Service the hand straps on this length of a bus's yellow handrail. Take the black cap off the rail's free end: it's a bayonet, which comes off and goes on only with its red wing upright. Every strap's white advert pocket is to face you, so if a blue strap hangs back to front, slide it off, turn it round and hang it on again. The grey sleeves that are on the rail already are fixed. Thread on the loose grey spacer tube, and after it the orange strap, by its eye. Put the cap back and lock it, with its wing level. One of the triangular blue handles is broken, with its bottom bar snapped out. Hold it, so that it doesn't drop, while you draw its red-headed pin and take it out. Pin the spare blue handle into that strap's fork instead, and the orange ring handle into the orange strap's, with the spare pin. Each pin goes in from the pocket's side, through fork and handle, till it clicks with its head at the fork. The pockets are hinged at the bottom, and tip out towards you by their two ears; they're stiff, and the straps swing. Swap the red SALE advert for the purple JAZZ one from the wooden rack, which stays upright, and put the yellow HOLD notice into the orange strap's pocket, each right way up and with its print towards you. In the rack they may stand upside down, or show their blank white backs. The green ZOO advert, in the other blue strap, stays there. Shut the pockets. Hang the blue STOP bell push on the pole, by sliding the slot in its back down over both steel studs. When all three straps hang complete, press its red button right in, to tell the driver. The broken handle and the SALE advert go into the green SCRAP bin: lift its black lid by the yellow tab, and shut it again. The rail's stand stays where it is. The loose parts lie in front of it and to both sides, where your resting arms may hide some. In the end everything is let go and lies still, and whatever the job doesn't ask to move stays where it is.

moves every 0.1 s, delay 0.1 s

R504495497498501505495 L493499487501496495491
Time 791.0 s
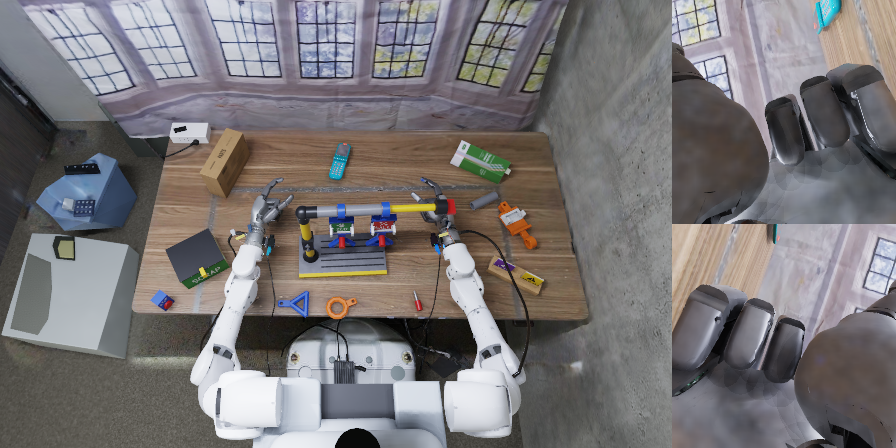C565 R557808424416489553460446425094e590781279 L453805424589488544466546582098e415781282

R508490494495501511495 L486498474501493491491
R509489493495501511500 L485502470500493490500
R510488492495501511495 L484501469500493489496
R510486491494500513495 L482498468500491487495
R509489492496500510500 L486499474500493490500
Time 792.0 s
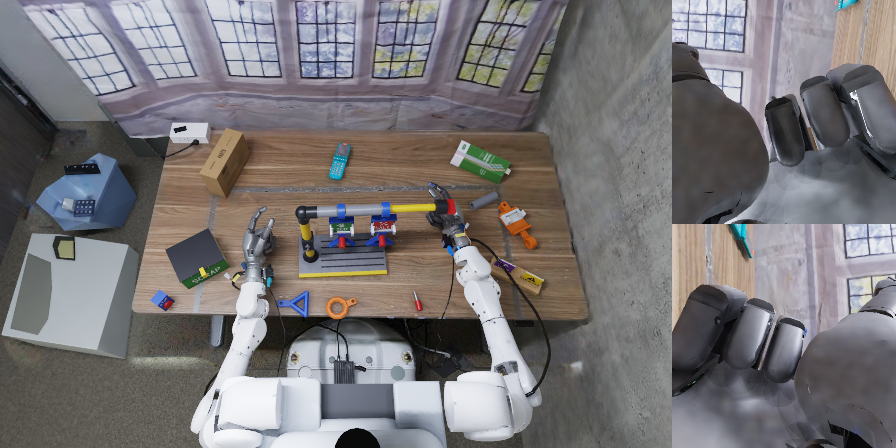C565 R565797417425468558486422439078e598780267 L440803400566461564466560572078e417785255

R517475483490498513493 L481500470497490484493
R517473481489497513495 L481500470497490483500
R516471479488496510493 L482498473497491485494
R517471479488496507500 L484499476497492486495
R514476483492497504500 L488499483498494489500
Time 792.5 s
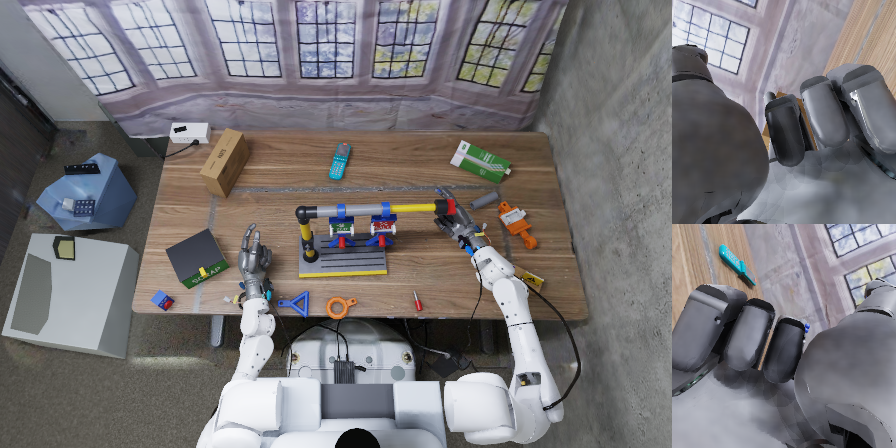C565 R571786408430463561509411456065e606774260 L431803388543450575473572563066e421785241

R514477483492497502496 L490500484497495491496
R513476479490496502500 L488501484497495490495
R515470478490496500500 L489502483497494489500
R515471478491496498500 L489504483496494489496
R514472477491495496500 L488504483496494489500
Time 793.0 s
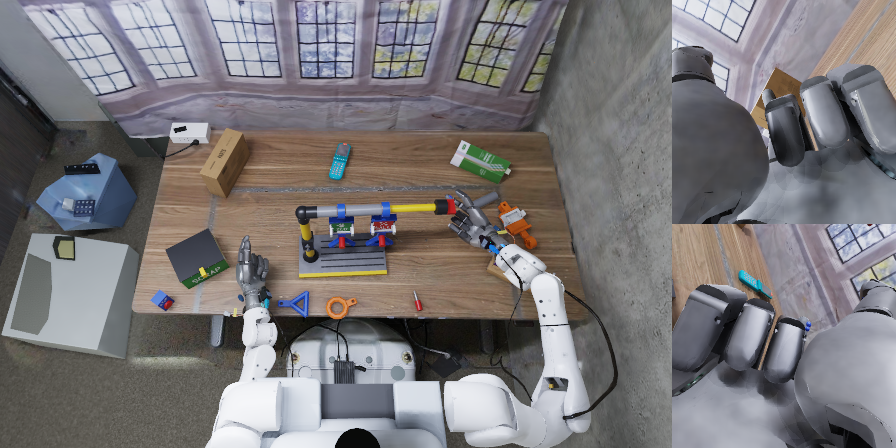C565 R577772396427471562517405475059e617762257 L424804379523448582483581556057e424783231

R513473477491495495500 L487503483497494490500
R506476475491494492500 L485504481496493488495
R498481472490492490500 L482505480495492486495
R496487479493494492500 L487502485497494490500
R490492480494493492500 L486504484497494491500
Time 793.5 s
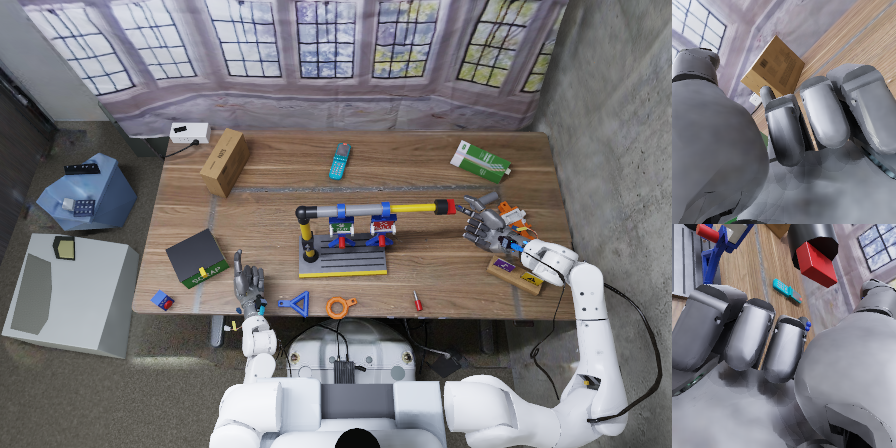C565 R578761384419488557509401492059e625747256 L417807370503452588494587548049e427781223

R482498474493490490500 L482508480495493488500
R485497480495492492500 L485506483495494491500
R495499492498497496500 L486507482495494492500
L483513478493493489500
L486511482494494492500
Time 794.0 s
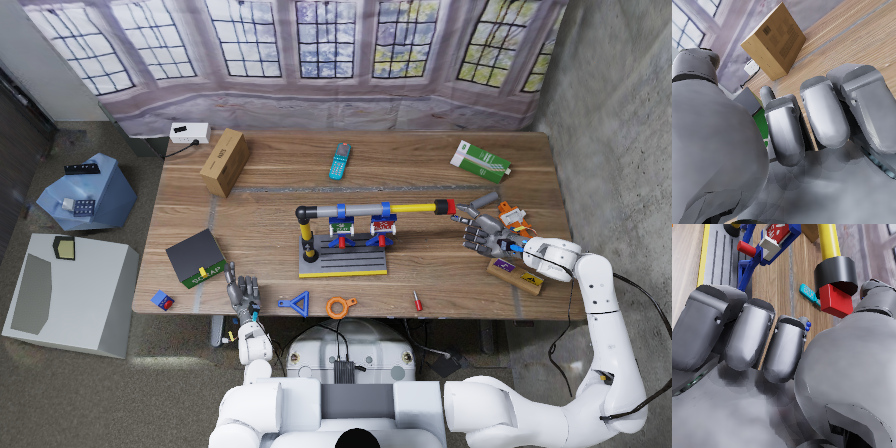C565 R573760377413500550500400500059e628738257 L410811362487461591504591540049e429778218

L483510485495494494500
L478515483494493493500
L476516482493493493500
Re499505502 L477511487495494495500
Re498506502 L480506492497495498500
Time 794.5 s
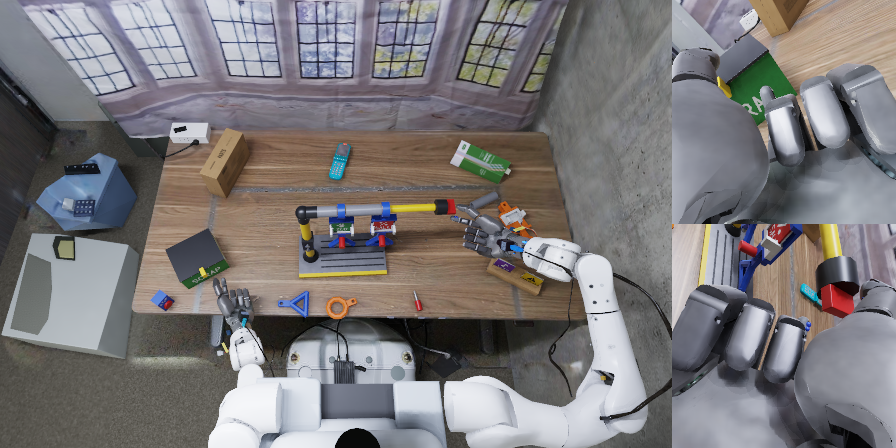C565 R573761377413501550499400500059e628739257 L400819354472474592513595530049e430776214

R499498501 L483505494498495499500
L486506496499496499500
L489505497499497499500
L490503497499497499500
L492503498
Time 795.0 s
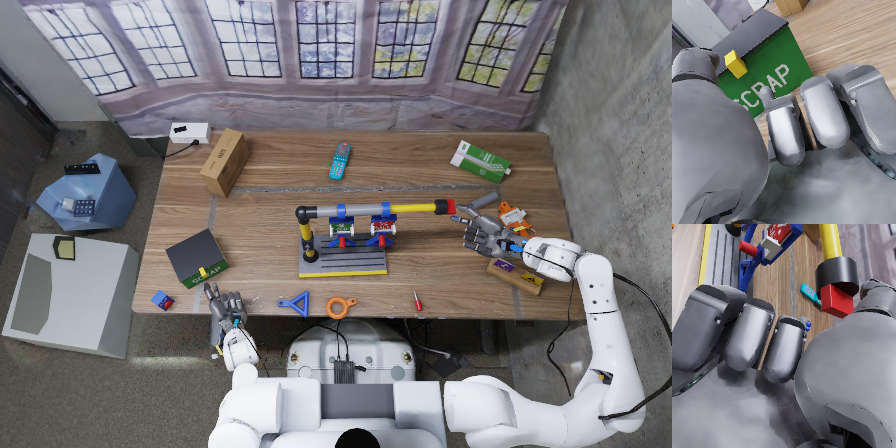C565 R573760377413500549500400500059e628739258 L395821352467477591513595528049e430776214

L492503498499498499500
L492503498
L492502498499498499500
L495502499
L498500500
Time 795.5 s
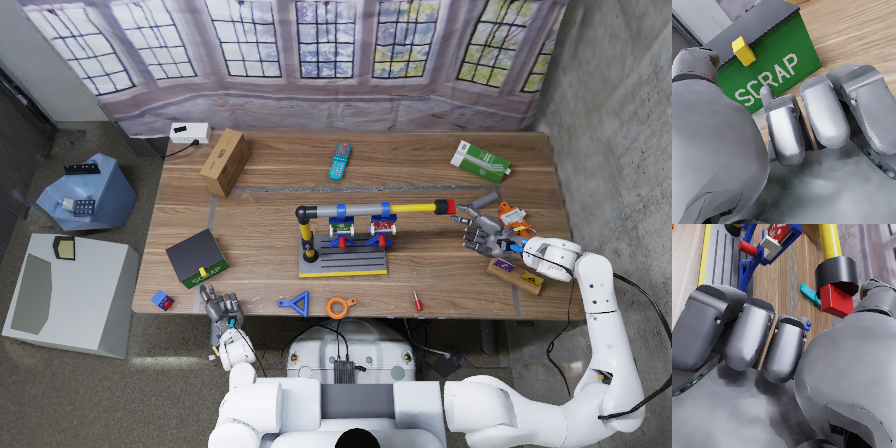C565 R573760377413500549500400500059e628740258 L391822351464479591513595527049e430777215

hold
hold
L494499512
L489497524
L488484526
L491475520
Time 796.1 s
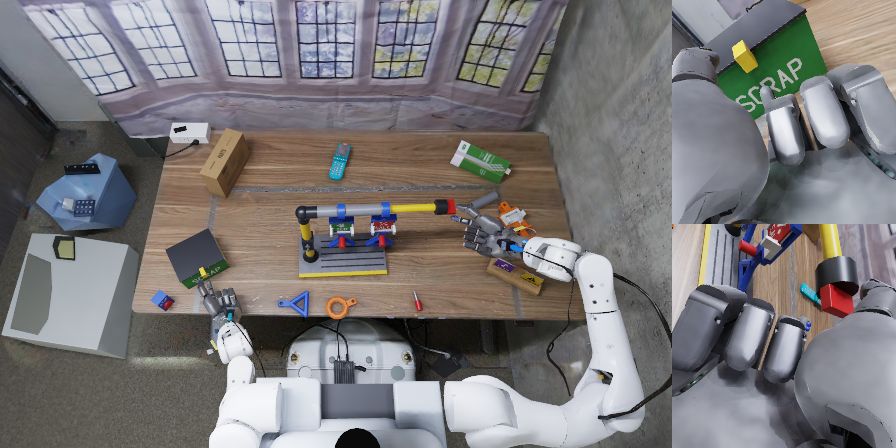C565 R573760377413500549500400500059e628740258 L388821357463480591514595526049e428779220

L494462513
L496453509
L493447513
L491448517
L487451523
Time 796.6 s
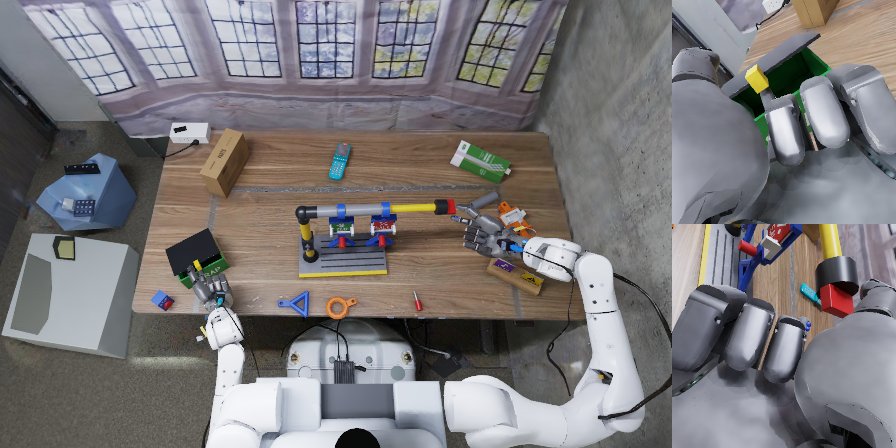C565 R573760377413500549500400500059e628740258 L385802362463481591514596525049e419778227

L485454527e433478531
L482458531e408457539
L482462534501501504500
L484472533500501503500
L484479530e473478532
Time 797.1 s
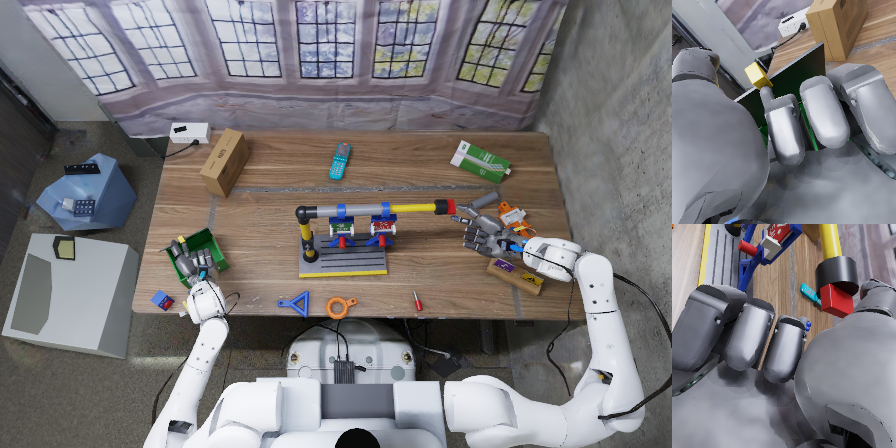C565 R573760377413500549500400500059e628740258 L378786375462480590514595527049e396768241

L486485525
L488489521
L490493518e487485517
L490494517e485481517
L497496502
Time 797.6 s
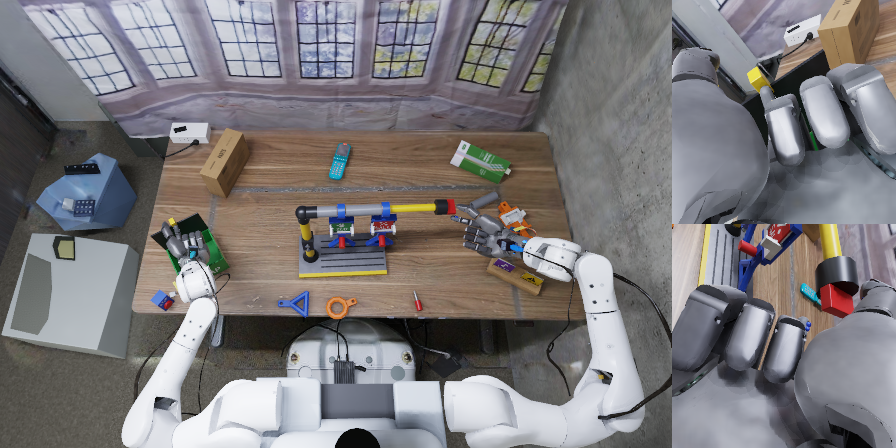C565 R573760377413500549500400500059e628740258 L372781387463480591514595527049e387760252

L505499489
L508503485e492486489
L506504487e490482492
L505501489
L505502491
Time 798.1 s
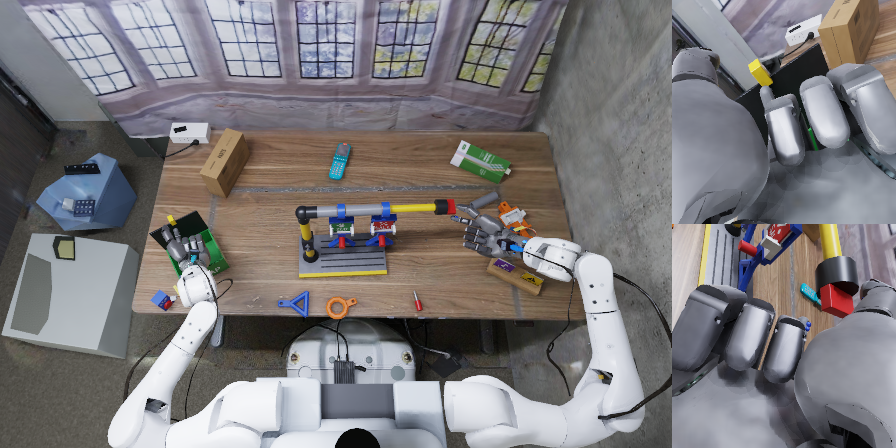C565 R573760377413500549500400500059e628740258 L374782381462480590513595527049e384754251

L504502492e493486497
L503501493e491482498
L503500493
L503501493
L502501495
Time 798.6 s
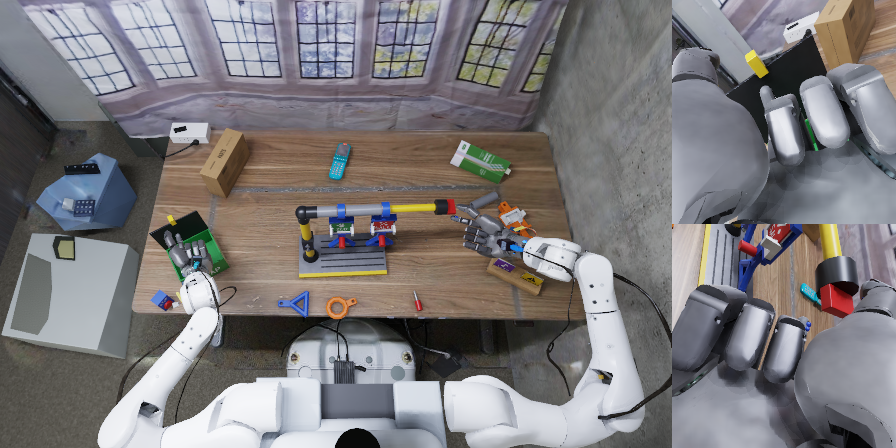C565 R573760377413500549500400500059e628740258 L376783378463480591513595527049e381750249

L501499497e495489501
Le495490502
L501498501
L500499501
hold
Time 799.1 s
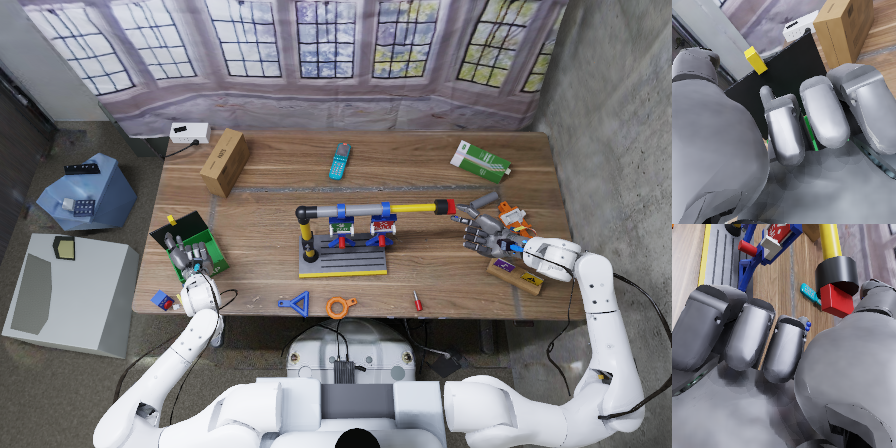C565 R573760377413500549500400500059e628739258 L376783377463480591514595527049e381748249

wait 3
R493501503
R487501507
R482501508
R482500508
R487500504e498505508
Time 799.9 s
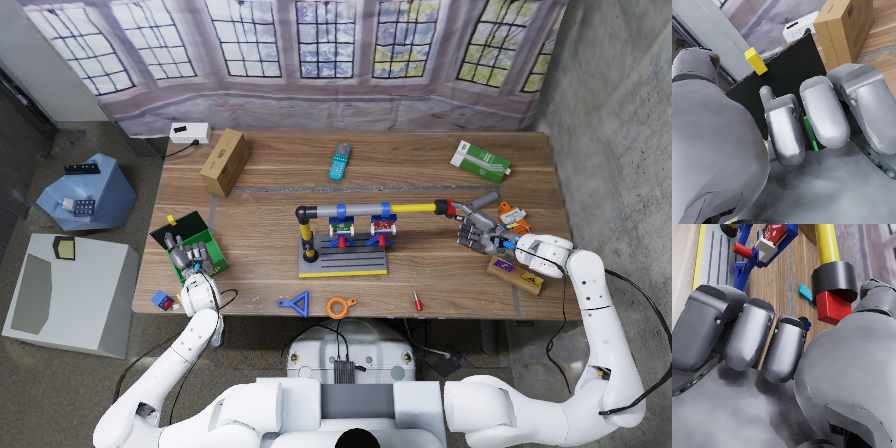C565 R569761380413500550500400500059e628738260 L376783377463480591513595527049e380748249

R489500503e498508508
R489499505
R490498505
R491499503
R494499501500499500460
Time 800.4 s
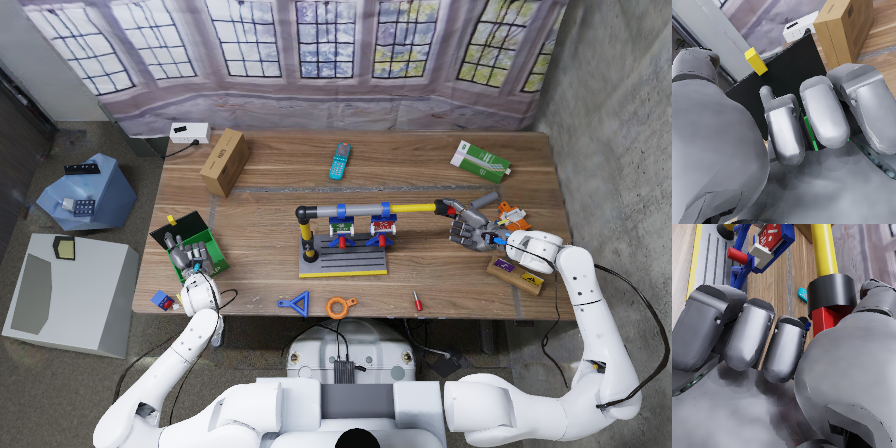C565 R564761382413500550500400500059e628739263 L376783377463480591513595527049e380748249

R496499500500499500460e499504502
R499501500500500499464e499505501
R499501500500500500464
R500501499500500500464
R500502499508500500490
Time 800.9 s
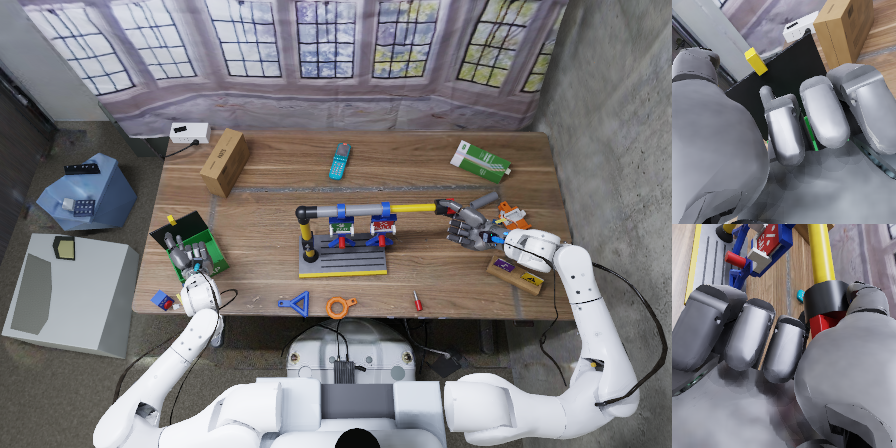C565 R563760383413500549500400500039e626744263 L376783377463480591513595527049e380748249

R500502500517500500490
R499502499519500502490
R499502498519500502490
R499502498519501502490
R499502498519501502490
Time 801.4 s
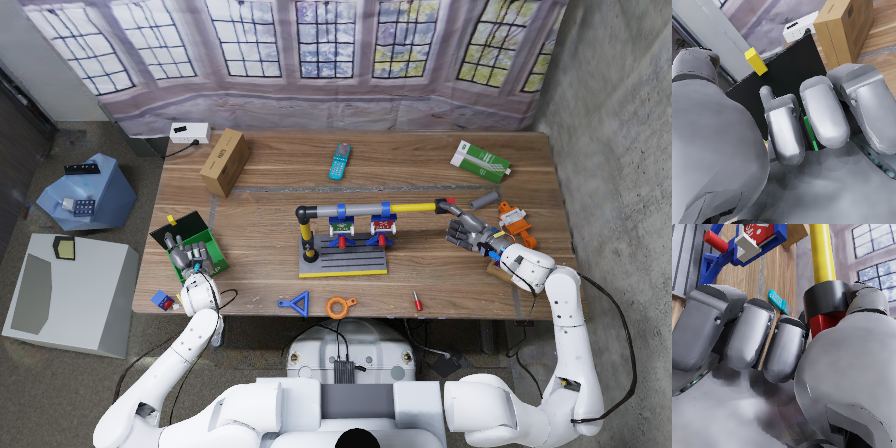C565 R563761383412486546499404470039e617761255 L376783377463480591513595527049e380748249

R499502498519500502490
R500502498519500502490
R499502499519501502490
R498502499519500502490
R499503499519500502490
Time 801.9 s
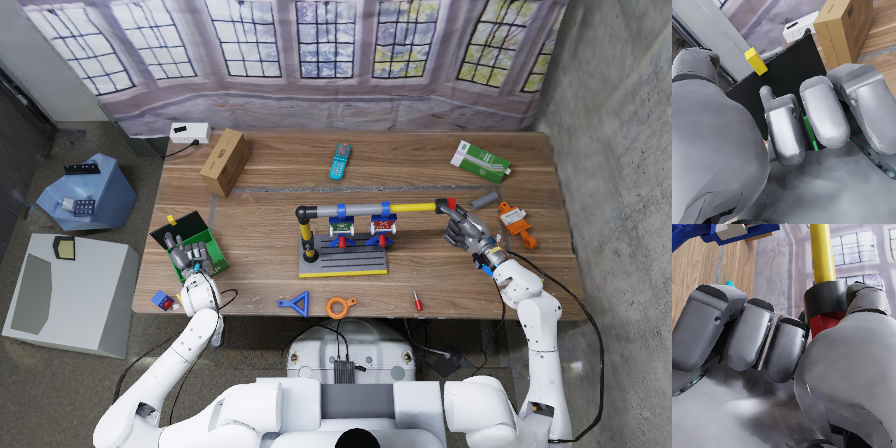C565 R563761383413470538499423436039e604774244 L376783377463480591513595527049e380748249

R499503499519500502490
R499502500518500502490
R499502500519500502490
R499502501519500502490
R499502502519500502490
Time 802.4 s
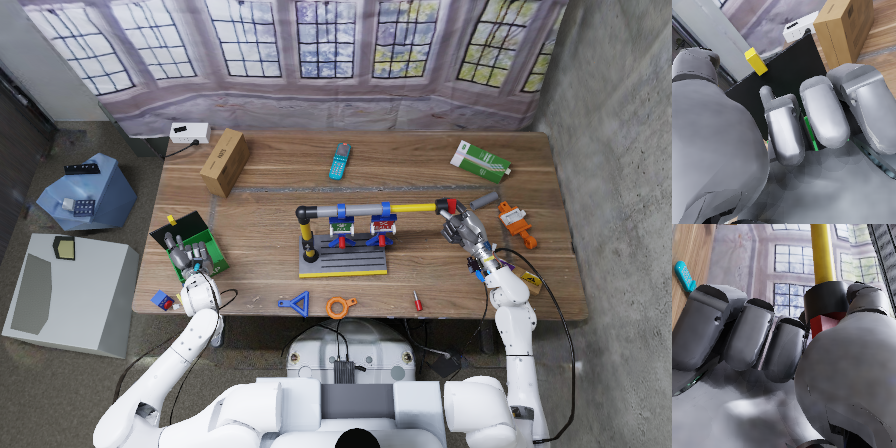C565 R564762383413458525500449414039e594781245 L376783377463480591513595527049e380748249

R499501502520499502490
R499501503520499502490
R499501503519500501490
R499501504519500501490
R500500504520500501490
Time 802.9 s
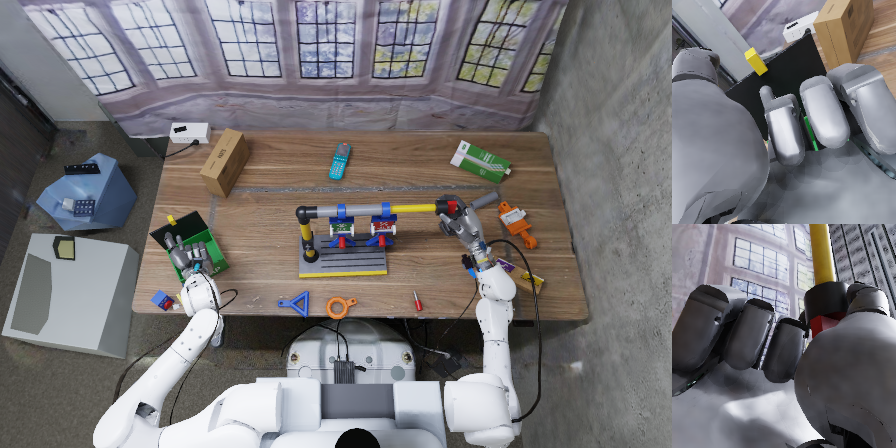C565 R563762383413452510501479402039e585786257 L376783377463480591513595527049e380748249

R500500505520500501490
R500500505511500501490
R500500505503501501490
R500500503
R500500502
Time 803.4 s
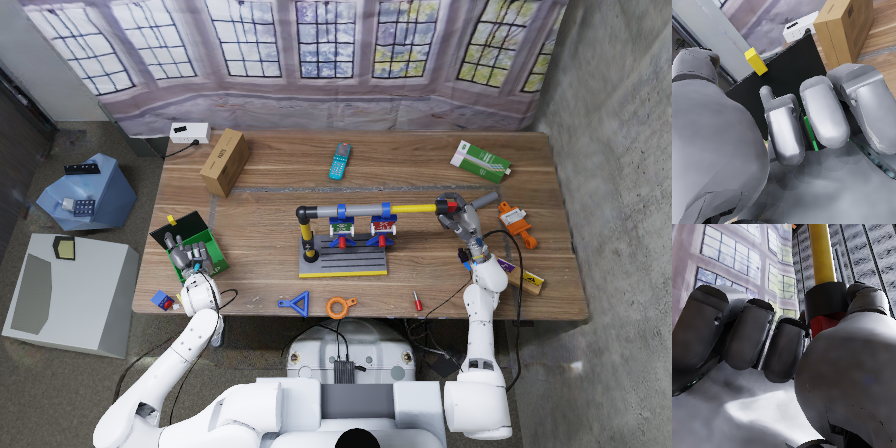C565 R563762383413450499501500400039e579787273 L376783377463480591513595527049e380748249

R500500502
R500500502
R500500502
R500500502
R503500502
R506500502
R507501502
R508500504
R510499505
R510498505
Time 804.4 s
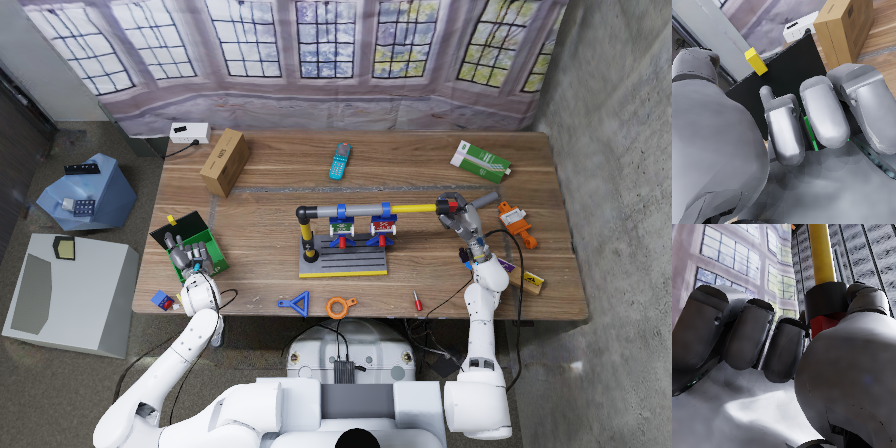C565 R564762383413451498502500400039e580787273 L376783377463480591513595527049e380748249

R512499506
R513498505e509496504
R511498504e510496503
R509499506
R509499507
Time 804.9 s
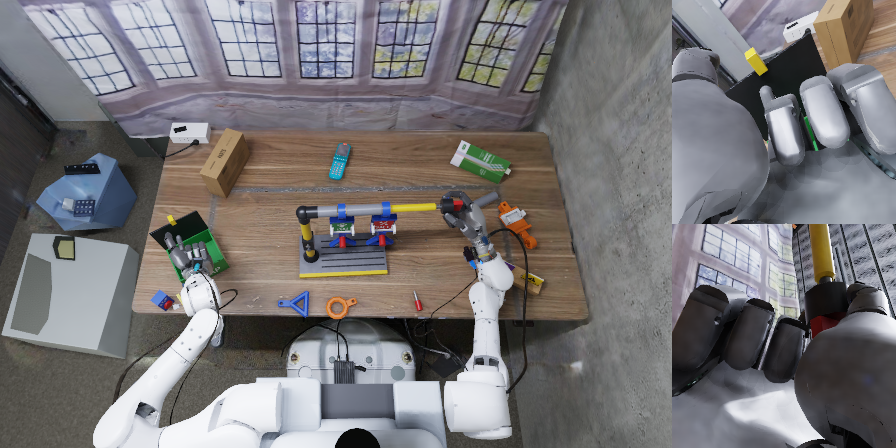C565 R567762384413451499502500400039e583786275 L376783377463480591513595527049e380748249

R509499506
R510499505
R511499505
R510499506
R504498503
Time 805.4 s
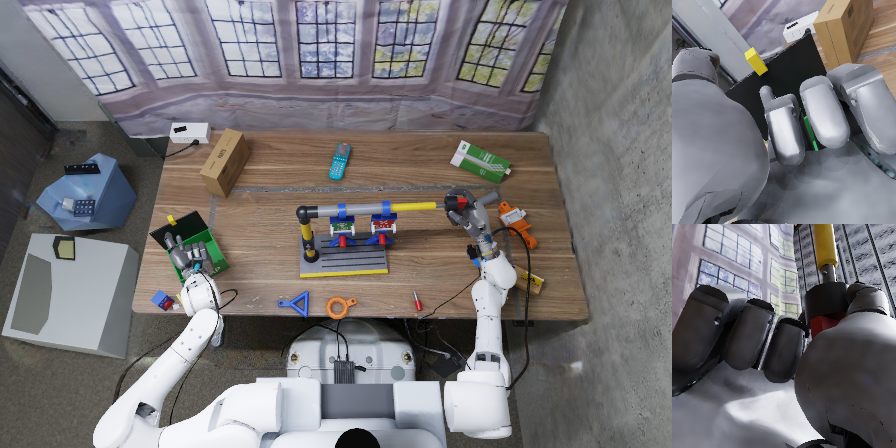C565 R571763386413450500501499400039e584785277 L376783377463480591513595527049e380748249

R502498502e505497503
R502498501e505498502
hold
hold
hold
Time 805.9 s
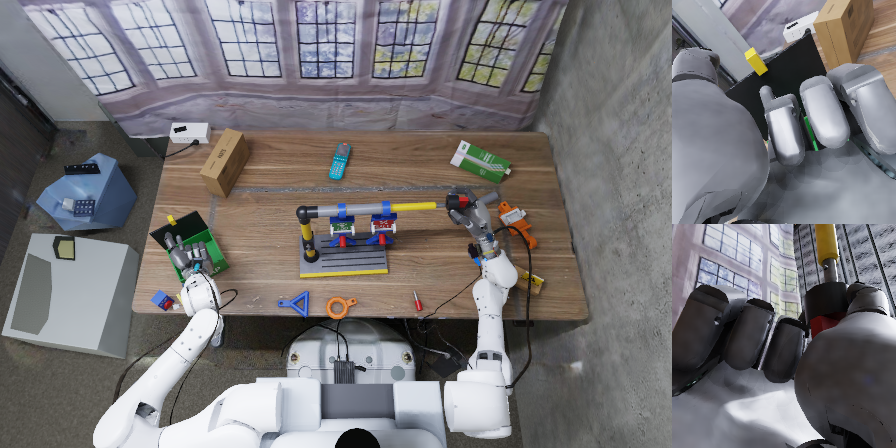C565 R571762387413450500501499400039e585784277 L376783377463480591513595527049e380748249

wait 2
R503511501498502493490
R506522502496504486490
R507529502494505482490
R505530502494505481490
R502528501496503481490
